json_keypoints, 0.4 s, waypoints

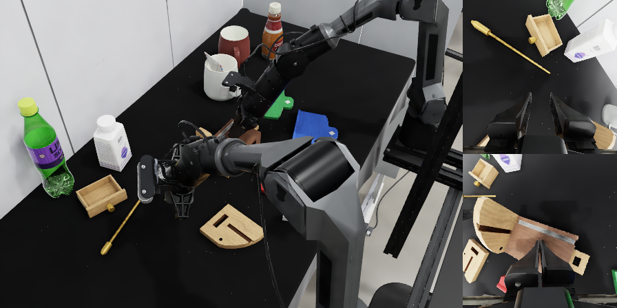R 367 -53 51, 41 36 -84, 27 -93 -27, 0. L 397 164 56, 51 -15 -84, 49 -75 44, 32. Camera -2 635 787, 33 -61 -72, -88 -48 0
{"right": {"points": [317.9, -96.7, 151.9, 364.1, -44.0, 54.0, 369.4, -62.5, 48.6]}, "left": {"points": [335.4, 181.9, 157.7, 410.0, 144.2, 67.7, 384.2, 183.5, 45.0]}}

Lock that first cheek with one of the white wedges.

{"right": {"points": [315.3, -98.3, 139.3, 357.7, -48.2, 38.3, 362.9, -66.8, 33.3]}, "left": {"points": [315.5, 187.9, 162.3, 396.7, 140.1, 83.7, 386.7, 186.5, 62.3]}}
